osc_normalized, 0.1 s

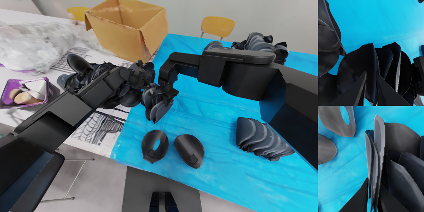R 505 -13 81, -41 2 -91, 72 62 -31, 13. L 611 85 101, 19 -67 -72, -48 -70 53, 16. Base. Camera 216 25 569, 50 0 -87, 0 -100 0

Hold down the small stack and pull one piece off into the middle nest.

[0.000, -0.003, 0.000, 0.000, 0.000, 0.000, 1.00, -0.004, -0.016, 0.018, -0.003, -0.009, -0.004, 1.00, 0.000, 0.000, 0.001]
